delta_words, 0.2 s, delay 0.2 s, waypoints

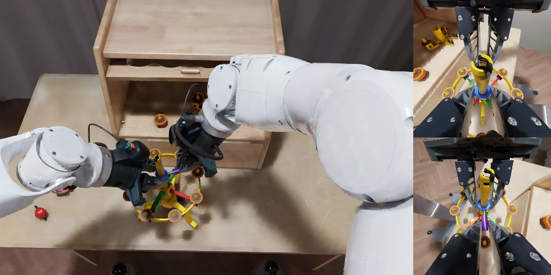R -60 652 316, -47 87 -18, -35 0 94, 12. L -103 658 299, 61 76 23, 36 -1 -93, 27. Camera 861, 0 85 52, 100 0 0

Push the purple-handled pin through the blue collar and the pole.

R left 9 near 3 tipaway 1 tipleft 1 close 12 L right 0 tipaway 0 close 27
